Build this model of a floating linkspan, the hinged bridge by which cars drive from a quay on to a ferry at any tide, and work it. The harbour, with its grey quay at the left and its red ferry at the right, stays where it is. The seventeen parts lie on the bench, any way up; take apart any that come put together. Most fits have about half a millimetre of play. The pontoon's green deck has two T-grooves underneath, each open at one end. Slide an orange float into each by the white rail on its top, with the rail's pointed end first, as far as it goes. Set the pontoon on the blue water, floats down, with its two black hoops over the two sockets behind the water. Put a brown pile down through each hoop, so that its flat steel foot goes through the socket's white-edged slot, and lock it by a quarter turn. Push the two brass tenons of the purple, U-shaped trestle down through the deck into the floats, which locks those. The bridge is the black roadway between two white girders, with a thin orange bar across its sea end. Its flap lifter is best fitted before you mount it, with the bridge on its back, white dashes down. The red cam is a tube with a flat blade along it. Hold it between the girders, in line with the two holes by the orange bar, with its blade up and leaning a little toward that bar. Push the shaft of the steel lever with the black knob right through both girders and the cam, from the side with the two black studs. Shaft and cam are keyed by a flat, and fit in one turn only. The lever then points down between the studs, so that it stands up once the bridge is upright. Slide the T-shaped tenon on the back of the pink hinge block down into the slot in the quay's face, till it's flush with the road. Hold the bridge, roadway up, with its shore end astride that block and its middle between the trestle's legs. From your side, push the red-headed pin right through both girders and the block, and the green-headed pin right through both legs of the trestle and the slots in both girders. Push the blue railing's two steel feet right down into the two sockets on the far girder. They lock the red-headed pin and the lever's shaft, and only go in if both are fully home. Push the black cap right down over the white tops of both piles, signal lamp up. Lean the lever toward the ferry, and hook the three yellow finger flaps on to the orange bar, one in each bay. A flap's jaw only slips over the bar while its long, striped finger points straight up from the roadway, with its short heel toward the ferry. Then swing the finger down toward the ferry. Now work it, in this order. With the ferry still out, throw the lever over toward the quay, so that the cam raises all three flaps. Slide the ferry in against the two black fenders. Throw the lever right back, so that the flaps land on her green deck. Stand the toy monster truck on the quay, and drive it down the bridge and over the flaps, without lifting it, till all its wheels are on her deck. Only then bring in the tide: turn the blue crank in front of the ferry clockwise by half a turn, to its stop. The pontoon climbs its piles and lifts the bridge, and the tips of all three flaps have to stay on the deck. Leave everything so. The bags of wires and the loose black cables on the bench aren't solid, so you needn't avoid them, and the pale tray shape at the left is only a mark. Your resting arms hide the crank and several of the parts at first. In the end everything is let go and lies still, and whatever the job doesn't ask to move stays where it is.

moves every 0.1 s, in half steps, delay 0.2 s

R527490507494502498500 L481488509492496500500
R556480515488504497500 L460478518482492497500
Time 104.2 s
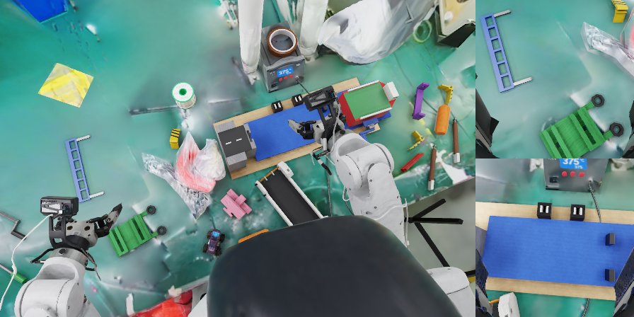C577 R551713332469560574592501538121e597706219 L413708272501559581600502497120e447694157

R574468524489506495500 L449464527482492499500
R547478517495504496500 L466474520491494502500
R547480517495504496500e539484533 L466476520491494502500e421474518
R556480515489502495500e552476543 L457476521482492497500e396458525
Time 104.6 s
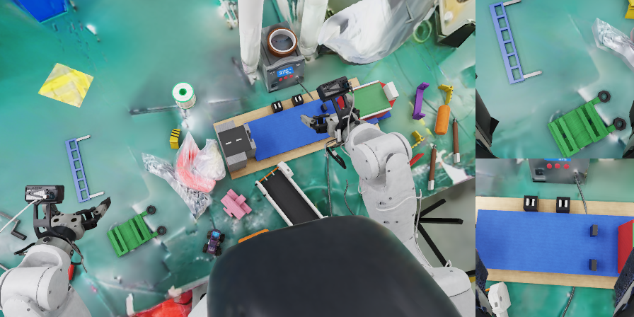C577 R561709335472566570593502536121e600705225 L405704275498567574600501502120e434693164

R576472525489504493500 L446470525479492501500
R547480517495504496500 L468478518489496501500
R547480517493504496500e552468531 L470478519490496499500e431452518
R558480516486504496500e567454541 L459478522482492497500e410430527
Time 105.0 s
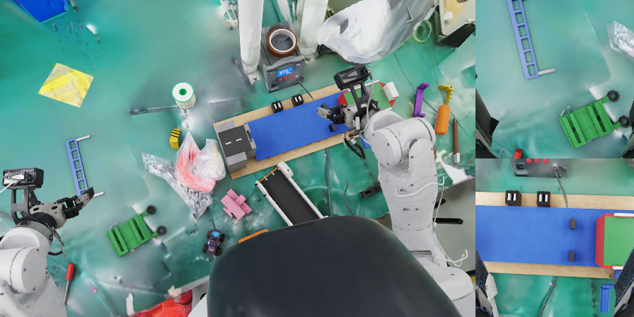C577 R571705338475571566594502534121e608700233 L397699279495575566600500508120e418687171

R579472524486506492500 L442470523479492501500
R548482515491504495500 L467480516487496501500
R545478517495504496500e548458521 L466478518490494499500e445434520
R556478515490504497500e560444523 L459476522484492498500e434410528
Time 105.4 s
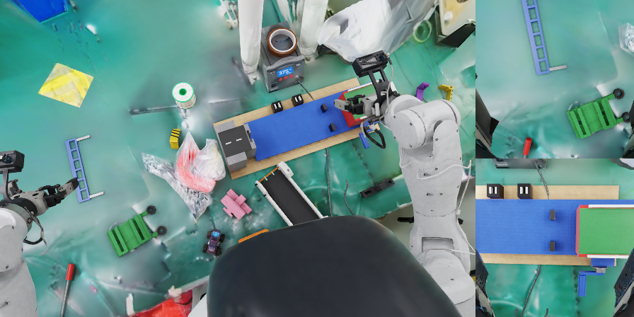C577 R582702341478577560595502532121e618693239 L389694283493582557599500512120e404675177

R579472522489506493500 L438468522479490502500
R548482515493504496500 L463482515487494501500
R546480515493504496500e541448515 L467480516488494499500e469436529
R556480515487502494500e555426519 L462478519482492497500e469428545
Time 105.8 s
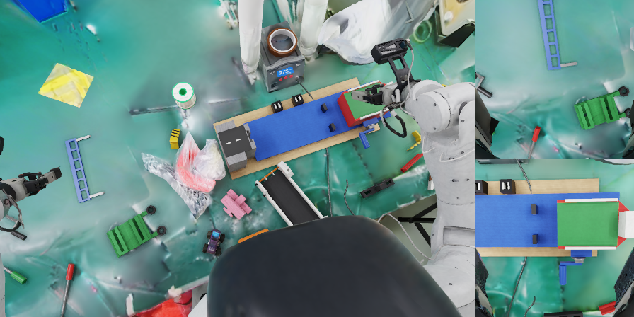C577 R592698344481581555596502529121e626683244 L381690287491587548598500518120e395662185

R577472521486506492500 L440464521479488501500
R548482513493504496500 L466476518488492499500
R546482513493504496500e526446509 L483486508
R556480515488502497500e529432516 Le494470492
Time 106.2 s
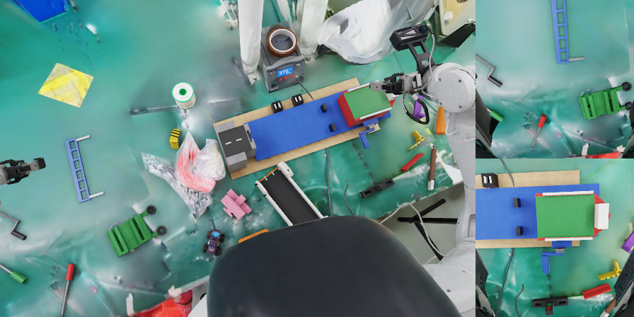C577 R603694346485586549596502527121e634672248 L373686290491593537597501523120e390651191

R573472520489506493500 Le493466488
R548480513493504496500 L495500496
R535486510494502498500e512458509
R537486510492502498500e512456509
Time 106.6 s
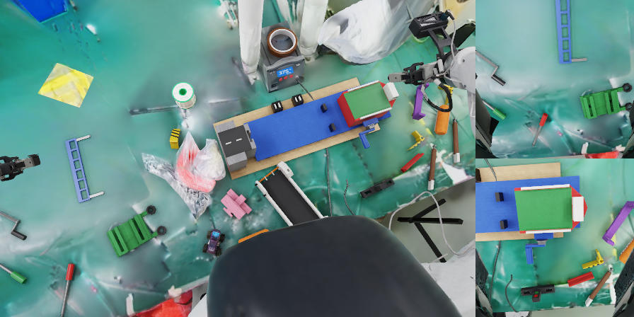C577 R612691349487590543597501526121e637662250 L373685290490593536597501523120e389646192

R539484511495504496500 Le494470490
R529486508497504497500 Le494466490
R523490506497502497500e504472507 L493500496
R519492505
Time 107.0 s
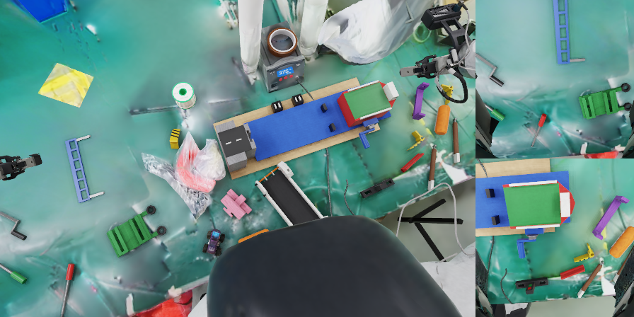C577 R618688350489591539597501525121e639656252 L374686290491593536597501523120e389644191

R517492505496502499500
R514494504
R515494504 Le498478493
R516494502498502499500 Le498478493
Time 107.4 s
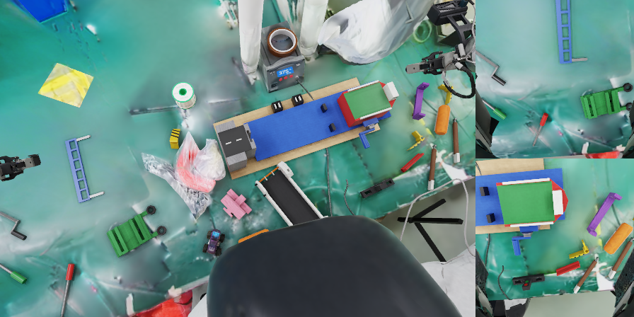C577 R621687351490592537597501524121e639653254 L373686290491593536597501523120e389642191

R514496502 L497498497
R508496500
R504498499
hold
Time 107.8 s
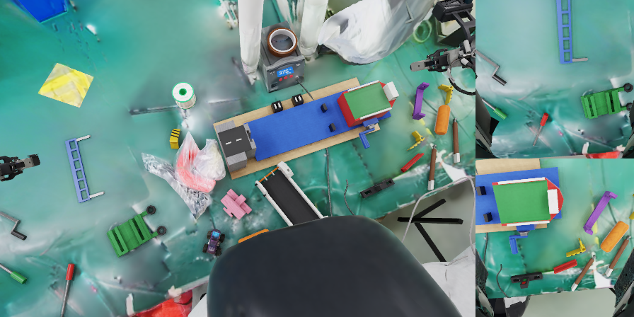C577 R623686352490593536597501523121e639651254 L373686290490593536597501523120e388640190

hold
hold
hold
hold
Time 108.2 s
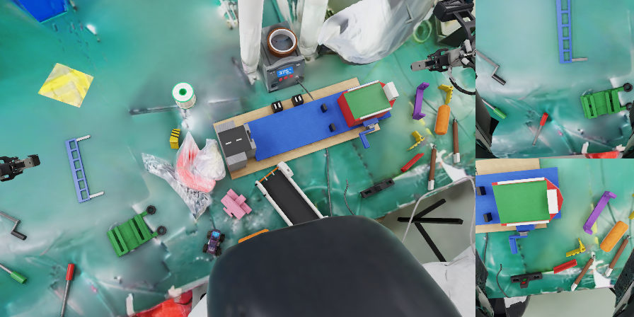C577 R623686352490593536597501523121e639651254 L373686290491593536597501523120e388640190

R482514481495496496486 L495512488510496501491
R462530465491494495486 L490524476518492501491
R448538455489492495490 L482536460518490503494
R469526471493494496500 L491526473510494503500
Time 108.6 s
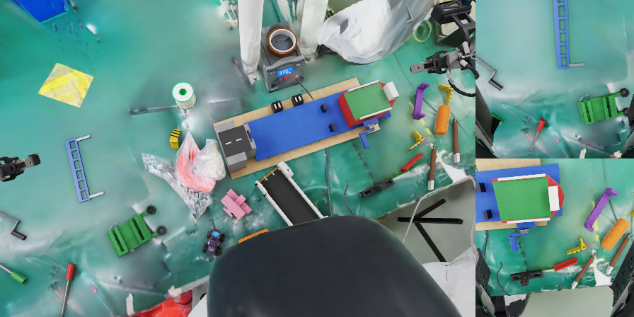C577 R621688350491594534597501524112e639650254 L373686290490590542597499525115e388637186

R471524471493494496485e506484491 L493528471508494502492
R461530462489494495485e506484493 L499524479517492498492
R450536455488490492491 L493532465516488500495
R468522473493492496500 L496524476508492500500
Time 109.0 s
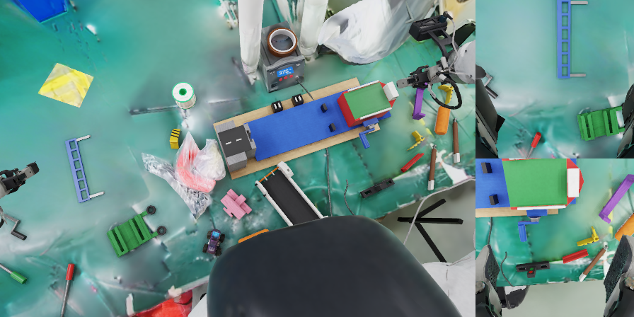C577 R613695341493596526596500528094e641649251 L371691285487583554595495531105e390624175

R468522473495494496485 L502530471507492498488
R461530462493496496485 L504534472518490497488
R449538453491492495490 L505546458518488497492
R469526471495494496500 L507534469507492496500
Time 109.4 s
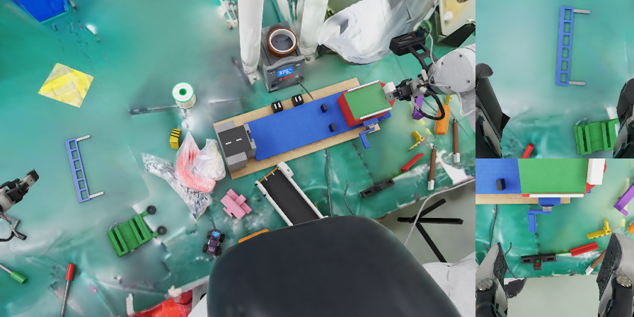C577 R605700335494598521595499532080e641649251 L370695281483576562592490537094e393617170

R469524471493494496485e499492504 L515536469506492493486
R461530462489494495486e497494510 L521540468513488491486
R450534455489490495491 L529554456513484491491
R466520474495494496500 L521538468506490493500
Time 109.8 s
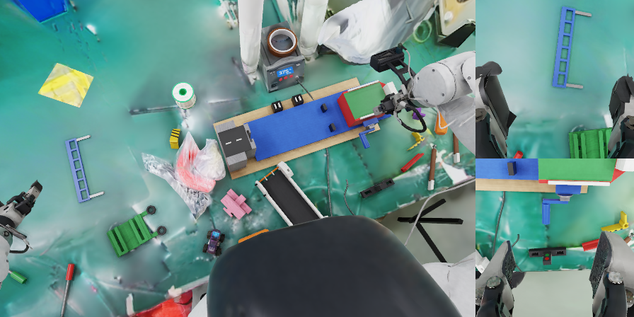C577 R598706327497599514593498536065e641648251 L372702275481571568588483543081e394613168

R464522472493494496485 L531538471502490492486
R458528464491494495485 L537538473505486491486
R446536454491490495491 L551552466504486486491
R466520472495494496500 L533536478502492492500
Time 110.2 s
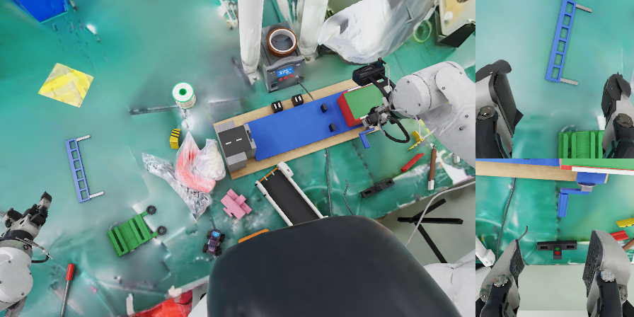C577 R592710322499600510592497539055e640648253 L377709270478568570584477549072e395612167

R466522472495494496485 L539534480498492493487
R458528466493494496485 L547536480496488491487
R446536454488490497490 L565546476495486486492
R466520472492494498500 L542528484498492491500
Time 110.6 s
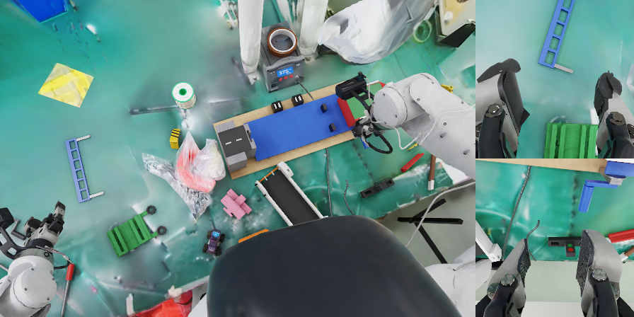C577 R583717314502600503590497543037e638649256 L385717265476569568577471557055e394615168

R466520472493494496491 L545528485494492492492
R458528464491492495491 L550532483490484491492
R447536452489488495495 L571538484490484485495
R466520472493492496500 L546522492494492490500
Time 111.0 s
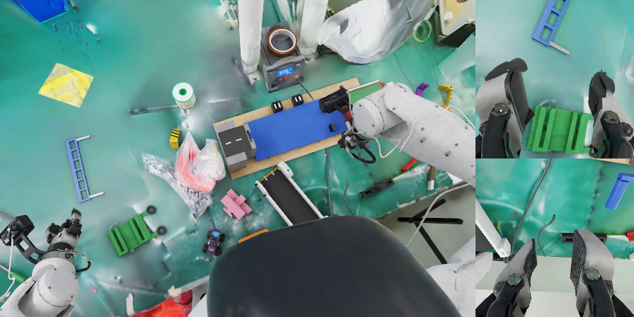C577 R576722307505600497588497547027e635649261 L394724260473574562569470566048e392619170

R466520472494494498500 L545520494493494494500
R458528466492496498500 L555526490491488495500
R449538453491492495500e465500536 L575532490490488491500
R467524468495494496500e476486529 L549520495494496492500
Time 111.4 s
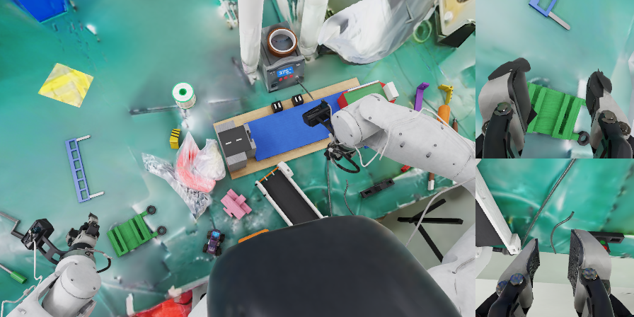C577 R568727300507599492586498550027e630650266 L404729258472579555561471574047e391625173

R470520473495492496500 L545518496491494494500
R459526468491492495500 L550522493487488494500
R448536455487490494500 L571526497486490490500
R469524469493494496500 L543514501493494494500
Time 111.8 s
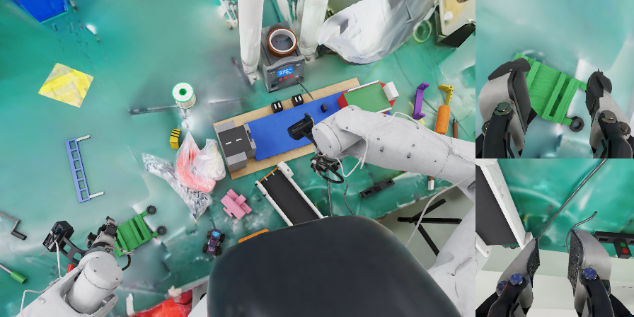C577 R562732294510599488584498554027e626650271 L412733256472584547555474579047e389633176

R469524469493496496500e465490528 L539512502491492495500
R459530462491494495500e451492534 L544516498485488496500
R453534460491490495500 L557518503486488492500
R470522475495496496500 L534510505493492496500
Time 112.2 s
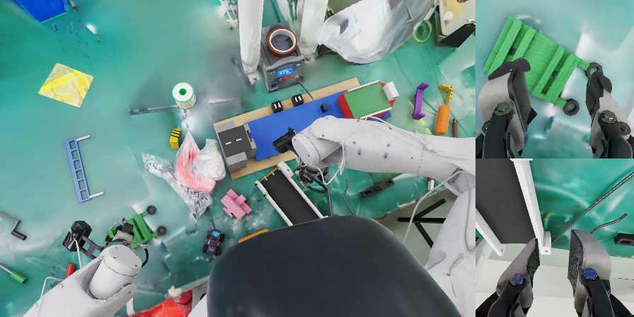C577 R554738287513597481582500557027e618652277 L422737254472589537548480585047e389642182

R489510489 L541512503487490494500
Re491474512 L552520498479484494500
Re491468512 L550516505485488494500
R502498507 L540512507490492497500
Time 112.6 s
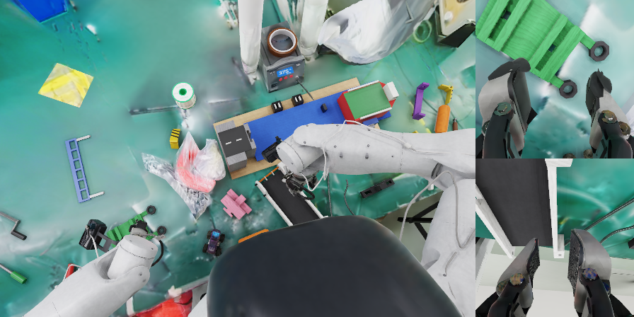C577 R549742282515596478581501559027e611653280 L431741252473593523539489591047e391653189

L534510503492492498500
L536510504493494496500e510510548
Re491468510 L527510501494496498500e506498547
Re489466511 L517506505496498501500
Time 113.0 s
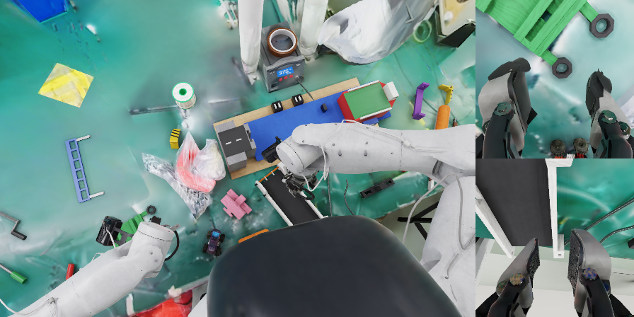C577 R550741282516596478580500560027e610649282 L440744252475596512532496595047e395662198

R503498505 L516506502496496499500
L514506502
L512506501498498499500e501488534
Re492476508 L513506499496498499500e502482540
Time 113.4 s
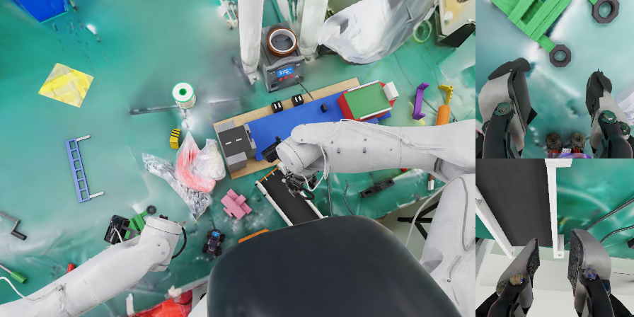C577 R550741283516596479580500559027e609646283 L444745252475596510531498595047e396662204

Re492474508 L509502505498498501500
R503500503 L510502503
L506502502
Le499490512
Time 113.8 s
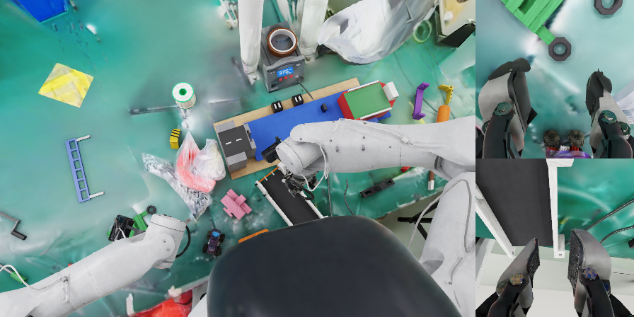C577 R550741283516596478580500559027e608644284 L446746252475597507529500596047e396660209

Le499488512
hold
hold
hold
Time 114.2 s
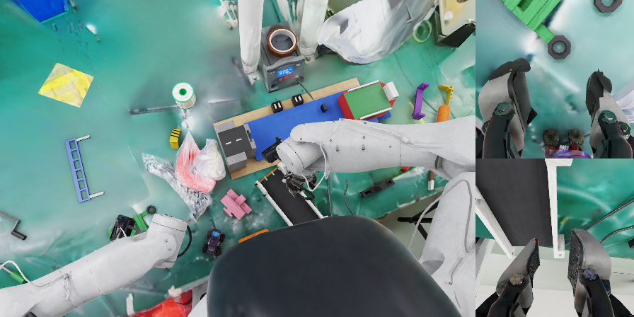C577 R550742283516596478581500559027e608644284 L446746252475597507529500596047e396660210

hold
hold
hold
hold
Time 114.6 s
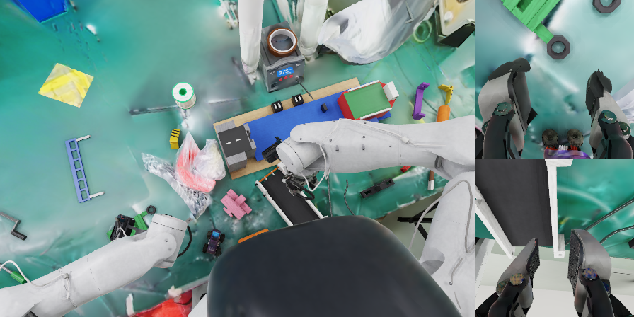C577 R550742283516596478581500559027e608644284 L446746252475597507529500596047e396660211

R503516497
R505534491
R510544486500498500500
R510544486
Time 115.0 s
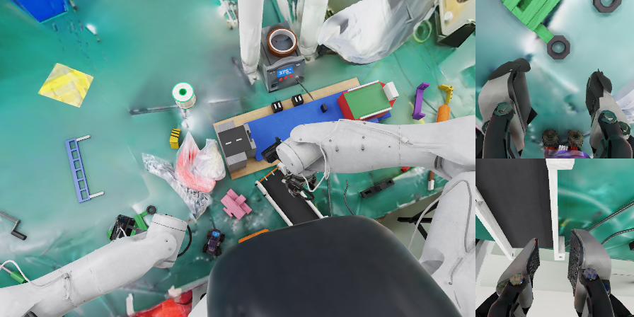C577 R550744282515596479580500559027e608645284 L446746252475597507529500596047e396660211

R509542488
R509542490
R508534492
R508524494
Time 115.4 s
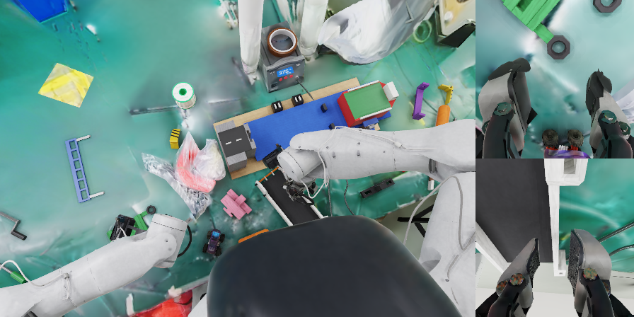C577 R551752280515597479580500560027e607649283 L446746252475597507529500596047e396660211

R503512497
R502506499
R502502501502500499474
R502502501502500499474
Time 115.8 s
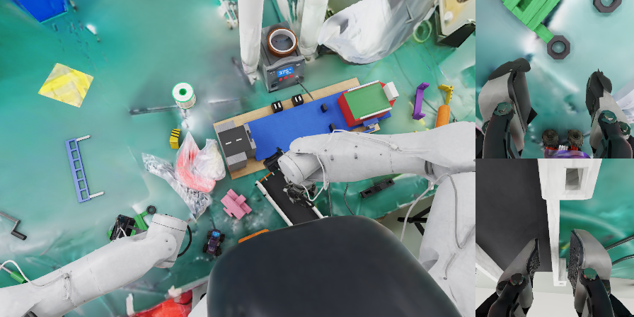C577 R552755279516596479580500560027e607651283 L446746252475597507529500596047e396660211

R500502500500500500486
R500500500500500500495
R501500498500500500494
R501500498500500500494
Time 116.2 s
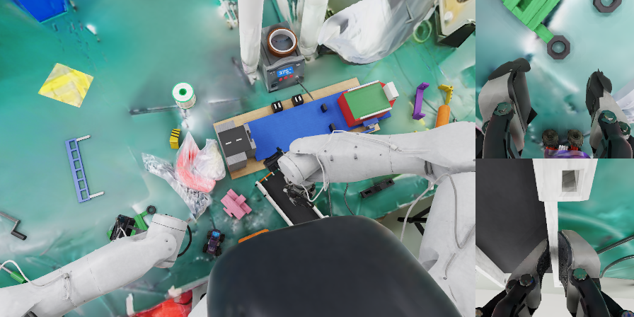C577 R552756279516597480580500560007e607651283 L446746252475597507529500596047e396660211

R500486500
R500470500
R499460502
R499460504
R499474504
R499488504
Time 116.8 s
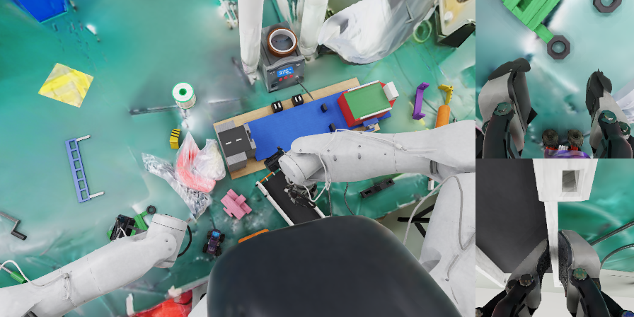C577 R552751279516596479580500561007e608649283 L446746252475597507529500596047e396660211

R499496502
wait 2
R506500491500490500494
R512502485500480500494
R516504479498478499494
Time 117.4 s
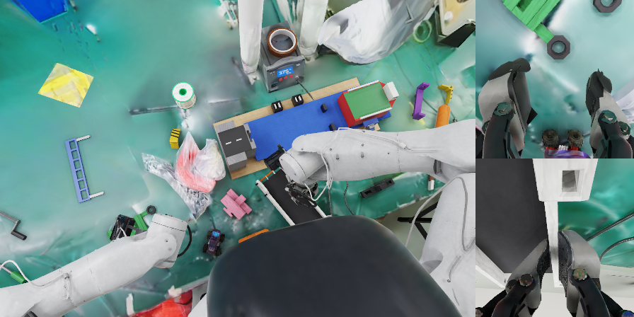C577 R552748279516597480578500562007e609647283 L446746252475597507529500596047e396660211

R509502488498488499494
R506502491500490500494
R508504492500488500494
R510504486498486499494
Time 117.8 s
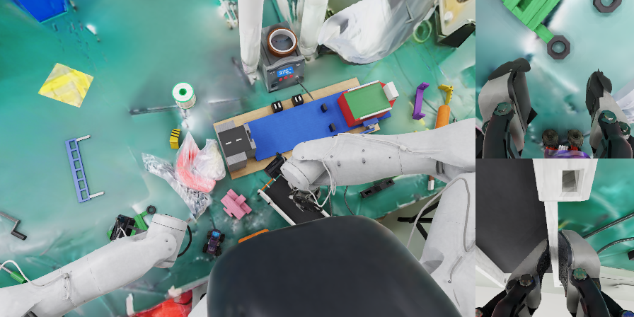C577 R554749276518597482571500570007e609646283 L446746252475597507529500596047e396660211

R511504489500484500494
R509502488499486502494
R506502493500492500494
hold
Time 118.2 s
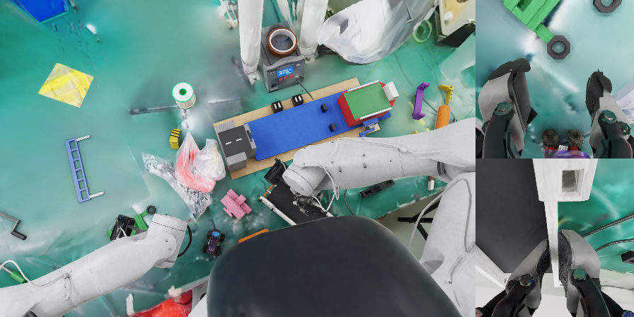C577 R556749274520597483564501577007e609645283 L446746252475597507529500596047e396660211

hold
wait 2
R500510500
R500518500
R502520499
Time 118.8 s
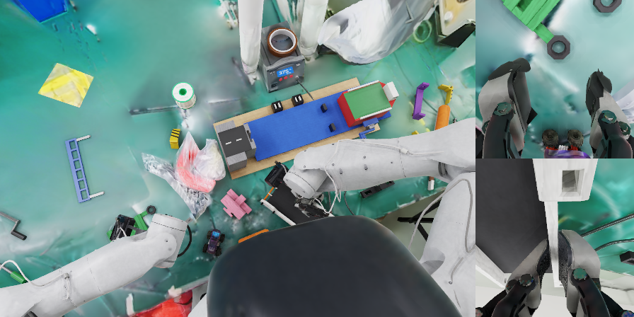C577 R556750273520597483563500578007e609646283 L446746252475597507529500596047e396660211

R502518499
R502516499
R501516498
R501516498
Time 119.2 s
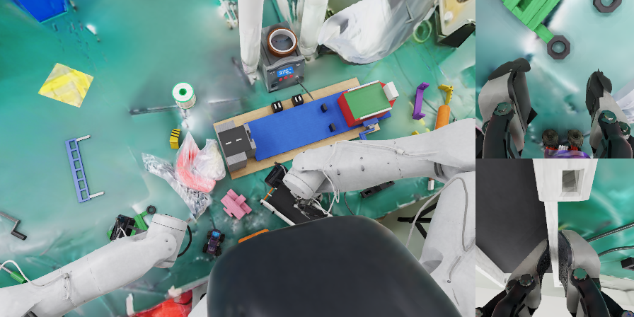C577 R556753273520597484563500578007e608647283 L446746252475597507529500596047e396660211

R500512500
R502506501
hold
hold
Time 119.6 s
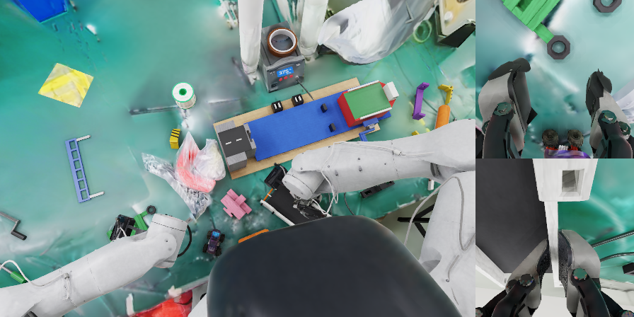C577 R556755273520597483563500578007e608648283 L446746252475597507529500596047e396660211

hold
R500502500500500500514
R500502500500502500514
R500502500500500500511
hold
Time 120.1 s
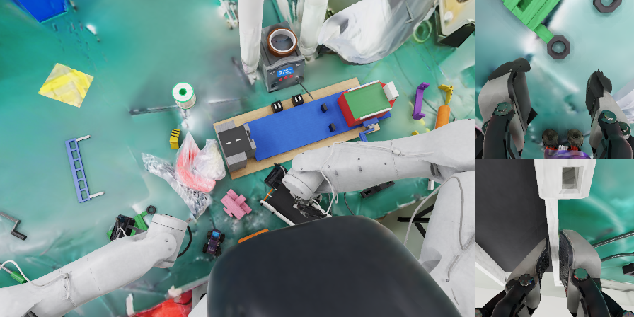C577 R556755273520597483563500578017e608648283 L446746252475597507529500596047e396660211

hold
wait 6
R495478503
R492456506
R487434509
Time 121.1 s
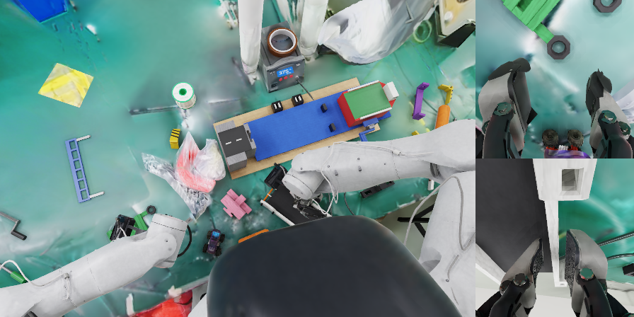C577 R556755273520596483563500578020e608648283 L446746252475597507529500596047e396659211

R487426511 Le498476524
R487432511 Le498470529
R496444528502512509506 L495498505
R506450545502522515506
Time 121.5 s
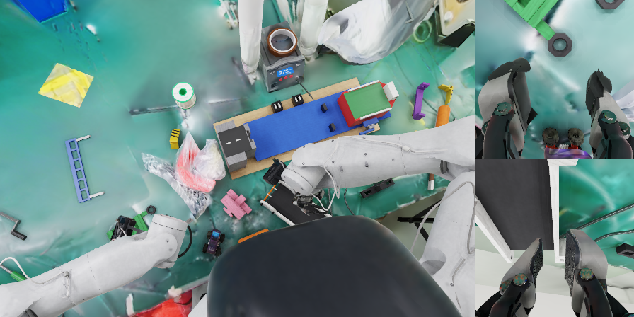C577 R554742275521596483562500578020e611642282 L446746252475597507529500596047e396658212

R512466555501528519510
R510482555501530521507 Le499470527
R515492560502534523512 Le500468529
R518492563502534523509 L498498501
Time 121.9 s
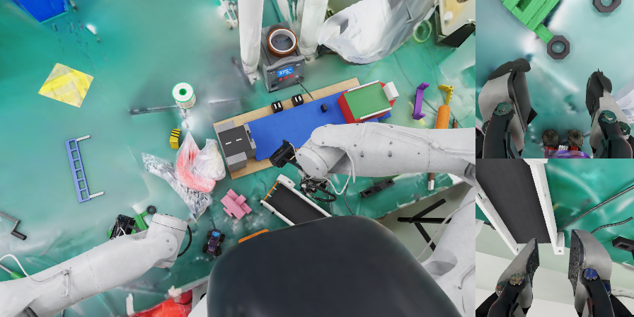C577 R556735284505598481574509566031e620639277 L447746252476597507529500596047e396656214

R520490564501532521513
R518490563501532521509
R517492559500532523511 Le502476521
R516494554500534523507 Le502474523
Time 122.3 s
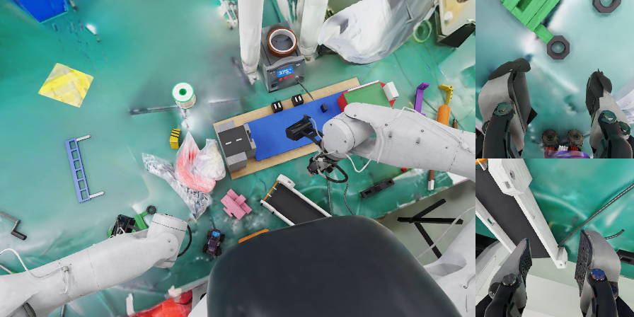C577 R558734295488598482584520551044e628640270 L446746252475597507529500596047e396653217

R519492561501534521513 L497498503
R521490568501532521510
R515494545501520513506
R512496539501520513507
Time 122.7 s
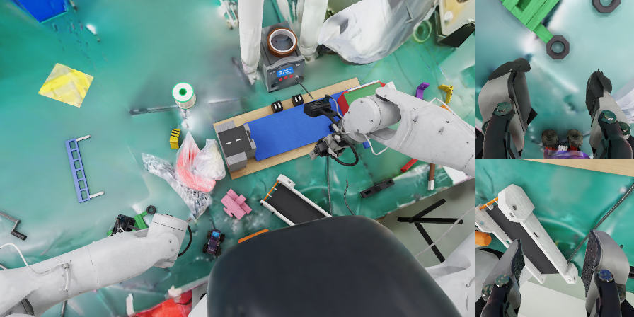C577 R561732309466593488589536529061e633641265 L446746252475597507529500596047e396650219

R509492544501526521507 Le503480518
R520492557502532521507 Le503478518
R522494556501532521500 L496498501
R520492562500532523500
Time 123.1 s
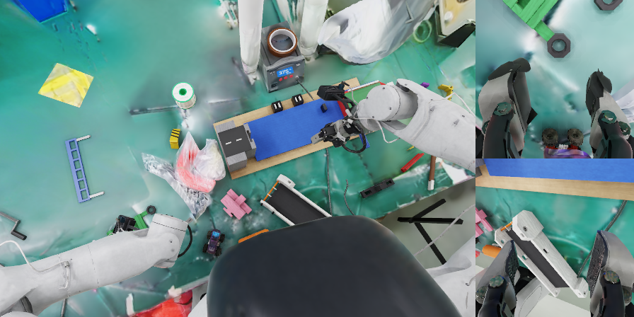C577 R563731318454589496587546514069e635643262 L446746252475597507529500596047e397649221

R522492564501530521500
R517496544501520513500
R513496537499518512500 Le503482518
R507494535500522516500 Le505480518
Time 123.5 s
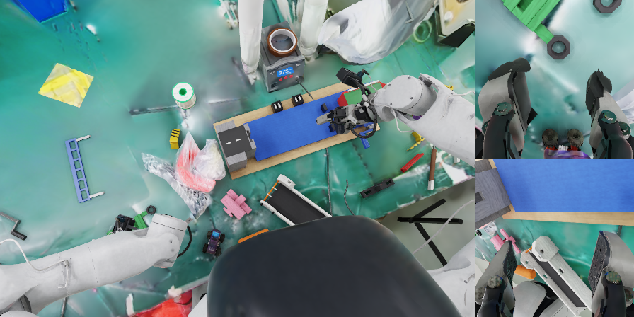C577 R566729328443582505582557499070e636644261 L446746252475597507529500596047e397648221

R510496532501520513500e504514493
R510498524500514508500
R508496523500512508500
R507496521500510506500
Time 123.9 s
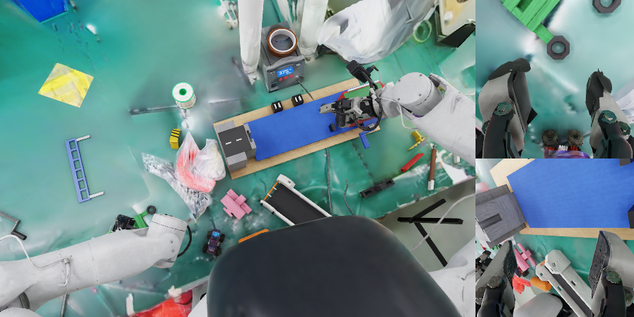C577 R568728335436576513575565488070e636646261 L446746252475597507529500596047e397646223

R504496516500508506500 Le504484516
R503496513500506506500 Le506484516
R503498513501506504500
R502498515501506504500
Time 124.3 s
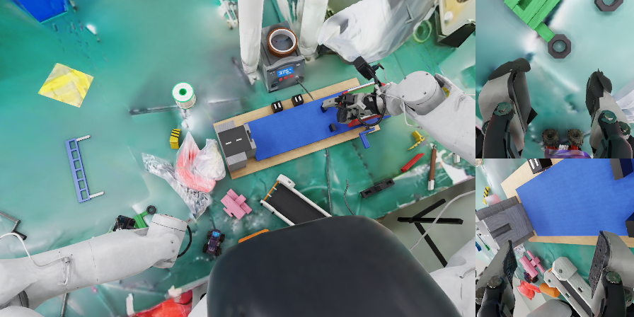C577 R569728338434573517571568484070e636647261 L446746252475597507529500596047e398645224

R501496513499506504500
R502496509
R501496504
Le504490509
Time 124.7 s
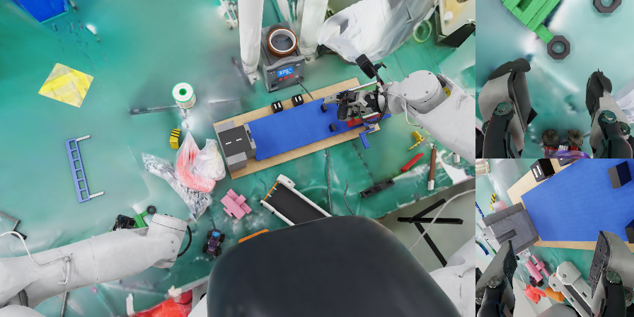C577 R570728341433572520569570482070e635647261 L446746252475597507529500596047e398644225

Le504492509
hold
hold
hold
